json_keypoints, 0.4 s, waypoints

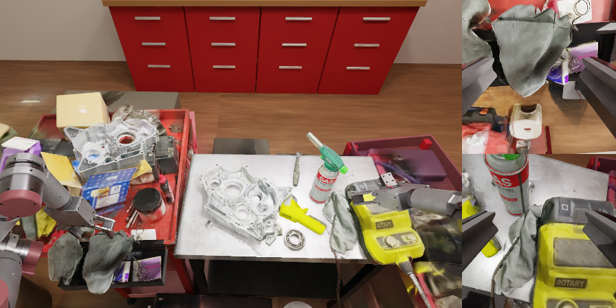R 451 -318 186, 62 10 -78, 26 -96 9, 82. L 324 469 98, 4 0 -100, 1 -100 0, 82. Camera -7 45 857, 66 4 -75, 4 -100 -1
{"right": {"points": [376.8, -329.9, 279.6, 438.1, -269.2, 181.9, 464.6, -367.3, 190.8]}, "left": {"points": [319.1, 469.0, 217.5, 324.9, 417.6, 97.8, 323.5, 519.6, 97.4]}}

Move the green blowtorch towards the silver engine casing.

{"right": {"points": [373.6, -226.2, 231.5, 478.0, -195.5, 159.6, 463.4, -296.2, 167.9]}, "left": {"points": [319.1, 469.0, 217.5, 324.9, 417.7, 97.8, 323.5, 519.7, 97.5]}}
